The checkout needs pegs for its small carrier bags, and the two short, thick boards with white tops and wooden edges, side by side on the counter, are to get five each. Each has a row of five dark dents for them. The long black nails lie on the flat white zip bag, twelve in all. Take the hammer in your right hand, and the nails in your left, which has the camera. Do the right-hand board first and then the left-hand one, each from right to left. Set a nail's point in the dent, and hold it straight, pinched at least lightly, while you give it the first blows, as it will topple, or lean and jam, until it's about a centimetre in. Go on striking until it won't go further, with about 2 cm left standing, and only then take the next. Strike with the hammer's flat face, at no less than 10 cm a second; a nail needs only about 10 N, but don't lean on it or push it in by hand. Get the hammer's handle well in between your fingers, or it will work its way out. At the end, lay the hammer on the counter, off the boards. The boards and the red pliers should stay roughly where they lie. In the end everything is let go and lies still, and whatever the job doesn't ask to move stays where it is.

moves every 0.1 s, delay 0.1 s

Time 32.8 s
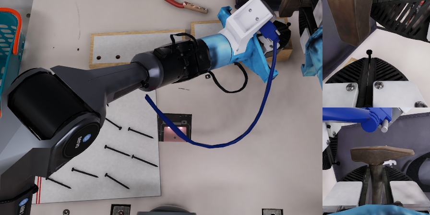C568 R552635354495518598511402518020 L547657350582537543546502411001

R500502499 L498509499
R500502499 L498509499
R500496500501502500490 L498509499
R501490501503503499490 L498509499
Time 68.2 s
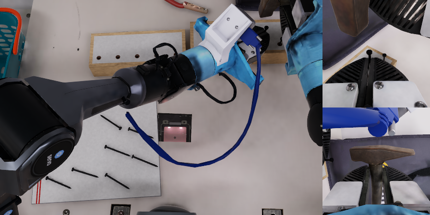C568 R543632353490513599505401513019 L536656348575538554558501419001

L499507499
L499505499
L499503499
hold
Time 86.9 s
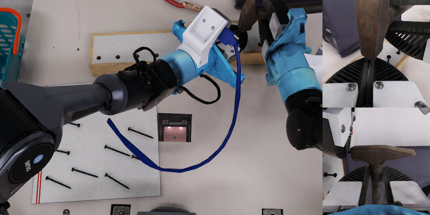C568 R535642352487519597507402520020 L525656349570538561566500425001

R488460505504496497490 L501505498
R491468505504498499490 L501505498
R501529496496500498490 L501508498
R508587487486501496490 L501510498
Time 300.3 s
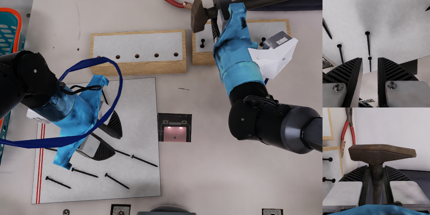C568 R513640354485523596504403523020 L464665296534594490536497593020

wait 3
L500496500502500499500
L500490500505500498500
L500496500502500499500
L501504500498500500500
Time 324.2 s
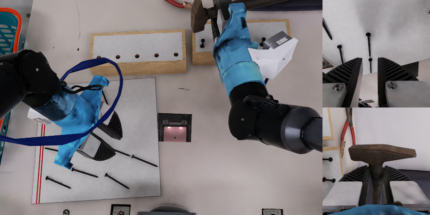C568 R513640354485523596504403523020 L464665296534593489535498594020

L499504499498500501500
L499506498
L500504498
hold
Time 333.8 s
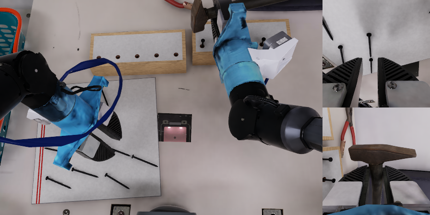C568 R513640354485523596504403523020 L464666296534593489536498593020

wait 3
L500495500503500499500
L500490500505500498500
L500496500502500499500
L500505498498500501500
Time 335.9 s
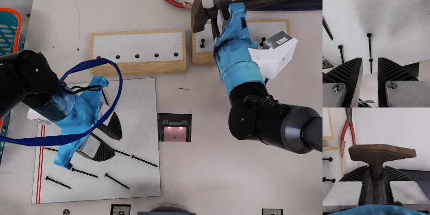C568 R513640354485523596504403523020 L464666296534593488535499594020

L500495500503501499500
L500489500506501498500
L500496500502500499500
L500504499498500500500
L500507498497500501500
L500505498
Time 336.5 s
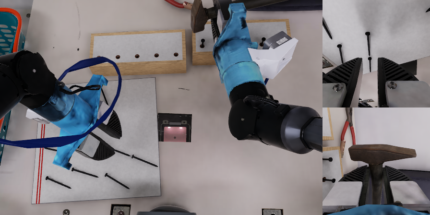C568 R513640354485523596504403523020 L464665296534593489535498594020

hold
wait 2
L500495500503500499500
L500490500505500498500
L500496500502500499500
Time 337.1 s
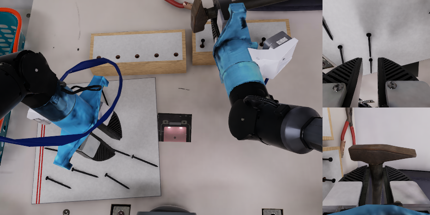C568 R513640354485523596504403523020 L464665296534593489535498594020

L500505499498500501500
L500506498497500501500
L500504499
hold
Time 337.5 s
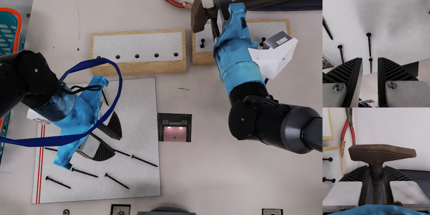C568 R513640354485523596504403523020 L464666296534593489535499594020

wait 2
L500495500503500499500
L500489501506500498500
L500496500502500499500
L500505499498500501500
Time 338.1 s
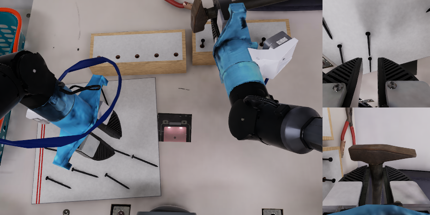C568 R513640354485523596504403523020 L464664296534593491535497594020

L499507498497500501500
L500505499
L500501500
hold
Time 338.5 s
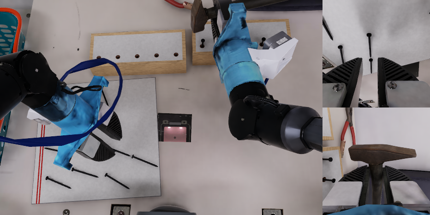C568 R513640354485523596504403523020 L464666296534593488535499594020

hold
L500495500503500499500
L500490500505500498500
L500496500502500499500
L500505499498500500500
L499506498497500501500
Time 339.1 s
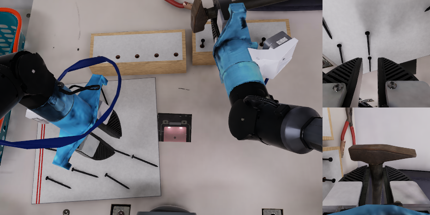C568 R513640354485523596504403523020 L464665296534593490535497594020

L499504499
hold
hold
hold
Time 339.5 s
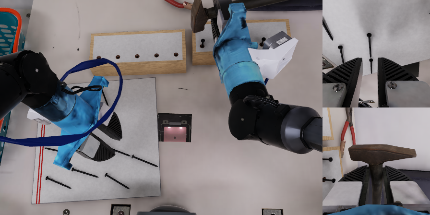C568 R513640354485523596504403523020 L464666296534593488535499594020

L500495500503500499500
L500489501505500498500
L500496500502500499500
L500504499498500500500
L500506498497500501500
L500504499
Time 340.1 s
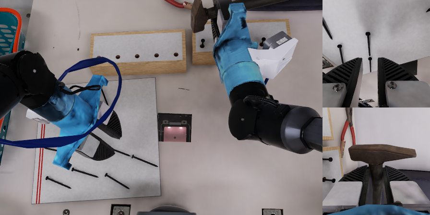C568 R513640354485523596504403523020 L464665296534593490535497593020

hold
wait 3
L500495500503500499500
L500489500505500498500
L500496500502500499500
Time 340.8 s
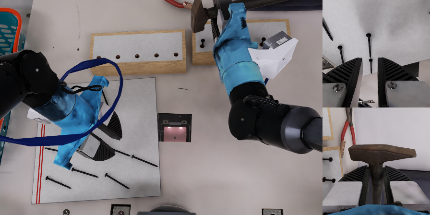C568 R513640354485523596504403523020 L464665296534593489536498593020

L499505498498499500500
L499506498497499500500
L499505498
L500502499
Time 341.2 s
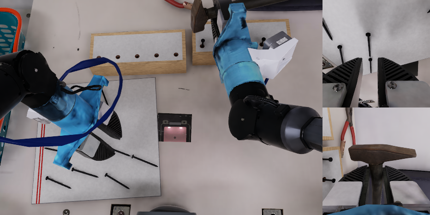C568 R513640354485523596504403523020 L464665296534593489536498593020

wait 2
L500496499502500499500
L500490499505500498500
L500496499502500499500
L500504499498500500500
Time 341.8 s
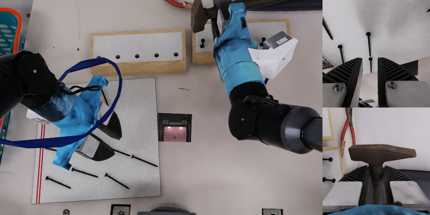C568 R513640354485523596504403523020 L464665296534593490536497593020

L500506499497500501500
L500504499
hold
hold
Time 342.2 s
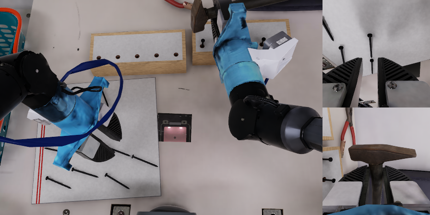C568 R513640354485523596504403523020 L464666295533593488536499593020

hold
L500494501503499499500
L500489502505499498500
L500495501502499499500
L500504500498499500500
L500505499497499501500
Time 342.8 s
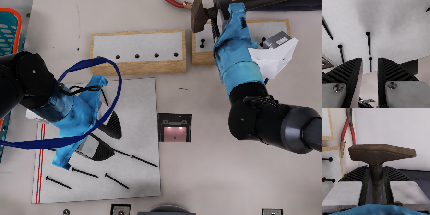C568 R513640354485523596504403523020 L464665296534593490536497593020

L500504499
hold
hold
hold
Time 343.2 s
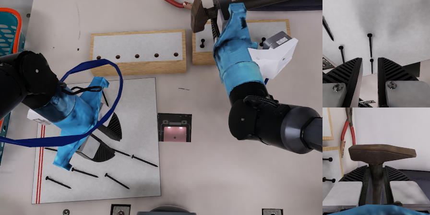C568 R513640354485523596504403523020 L464666295534593488536499593020

L500494501503499499500
L500489501505499498500
L500495501502499499500
L500504499498500500500
L500506499497500501500
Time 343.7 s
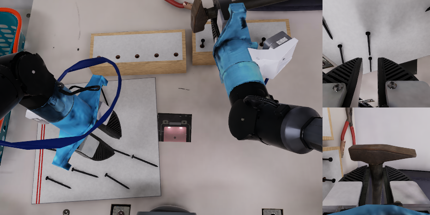C568 R513640354485523596504403523020 L464665296534593490536497593020

L500504499
hold
hold
hold
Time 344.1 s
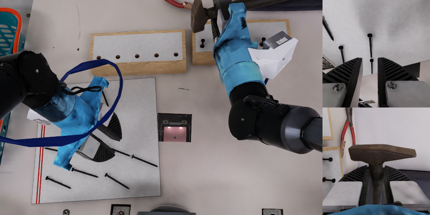C568 R513640354485523596504403523020 L464666295534593488536499593020

L500494501503500499500
L500489501506500498500
L500495500502500499500
L500504499498500500500
L500506498497500501500
L500504499
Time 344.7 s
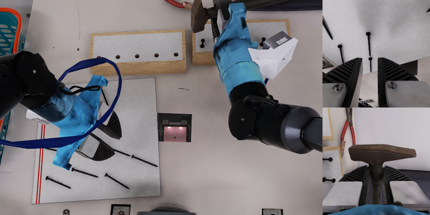C568 R513640354485523596504403523020 L464665296534593489535498593020

hold
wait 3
L500495500503500499500
L500489500506500498500
L500496500502500499500
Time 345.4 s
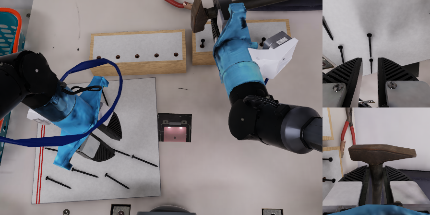C568 R513640354485523596504403523020 L464666296534593488535499594020

L500505498497501500500
L500507497496501501500
L500504498
hold
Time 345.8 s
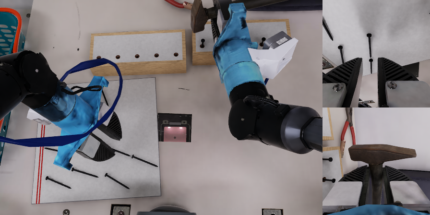C568 R513640354485523596504403523020 L464666296534593488535499594020

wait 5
L500495499503501499500
L500489499506501498500
L500496499502501499500
L500505497497501500500
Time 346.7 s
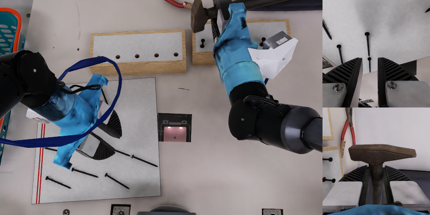C568 R513640354485523596504403523020 L464664296534593491535496594020

L500507497496500501500
L500504497
hold
hold
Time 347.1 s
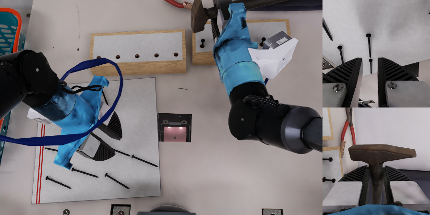C568 R513640354485523596504403523020 L464666296534593488536499593020

hold
L500495500503500499500
L500489500506500498500
L500496500502500499500
L500505498498500500500
L500507497497500501500
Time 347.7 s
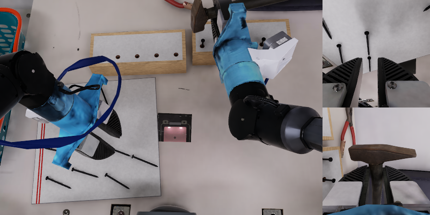C568 R513640354485523596504403523020 L464664296534593491536496593020

L500505498
L500502499
hold
hold
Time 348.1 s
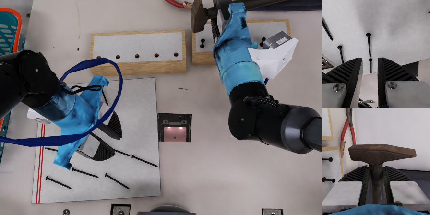C568 R513640354485523596504403523020 L464666296534593489536498593020

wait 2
L500496500502500499500
L500490500505500498500
L500496500502500499500
L500504498498500500500
L500506498497500500500
L500504499
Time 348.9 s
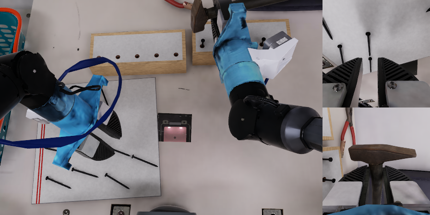C568 R513640354485523596504403523020 L464665296534593489536498593020

hold
hold
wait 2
L501495500503500499500
L501489500505500498500
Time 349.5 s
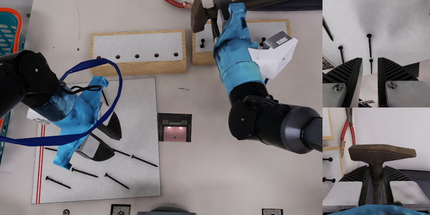C568 R513640354485523596504403523020 L464666296534593488535499593020

L501495499502500499500
L501504499498500500500
L500506499
L500504499
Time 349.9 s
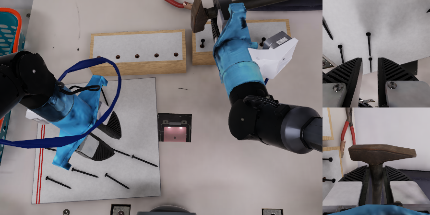C568 R513640354485523596504403523020 L464665296534593489535498593020

hold
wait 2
L501494500503500499500
L501489500506500499500
L501495500502500500500
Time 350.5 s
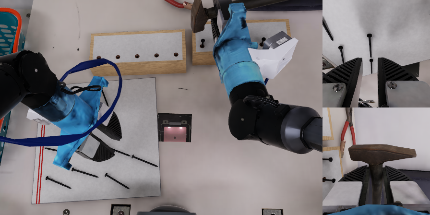C568 R513640354485523596504403523020 L464665296534593489535498593020

L500504499498500501500
L500506499497500501500
L500504500
hold
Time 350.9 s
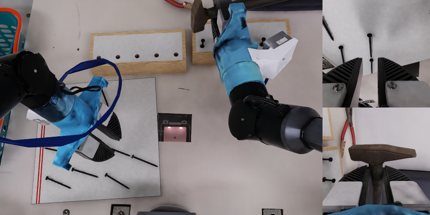C568 R513640354485523596504403523020 L464666295534593489535499593020

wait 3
L501494501503500499500
L500489501506500499500
L500495501503500500500
L500504499498500501500
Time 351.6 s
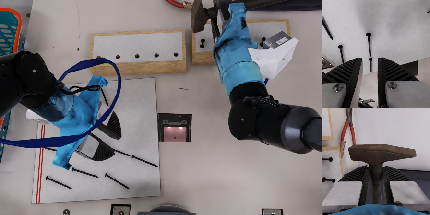C568 R513640354485523596504403523020 L464665296534593490535497593020

L500506499497500501500
L500504499
hold
hold
